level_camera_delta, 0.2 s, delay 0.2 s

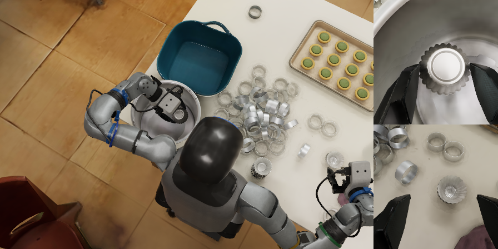R 448 1064 233, -5 62 78, 100 -2 8, 69. L -27 1098 416, 62 73 -30, -61 19 -77, 50. Camera 1183, 0 94 33, 100 0 0

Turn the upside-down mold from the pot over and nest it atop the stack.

R474484517504479483499 L524431518546532470459
